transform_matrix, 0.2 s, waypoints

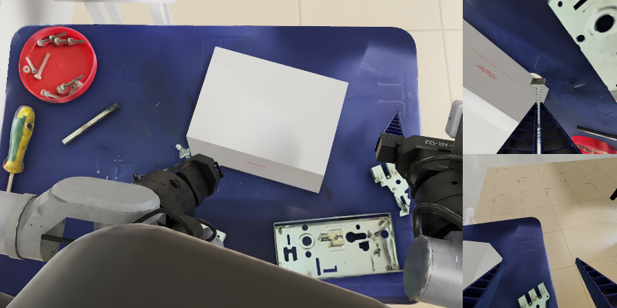R 443 -213 142, 81 13 -57, 16 -99 1, 103. L 295 94 61, 49 -7 -87, -58 72 -38, 6. Camera 137 -16 906, 22 7 -97, 31 -95 0
right matrix: 0.559 0.163 0.813 0.443 0.098 -0.987 0.130 -0.213 0.824 0.008 -0.567 0.142; gripper: 0.103
left matrix: -0.651 -0.580 0.490 0.295 -0.692 0.719 -0.069 0.094 -0.312 -0.384 -0.869 0.061; gripper: 0.006

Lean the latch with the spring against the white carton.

left matrix: -0.721 -0.479 0.500 0.297 -0.577 0.815 -0.051 0.092 -0.384 -0.325 -0.864 0.060; gripper: 0.000
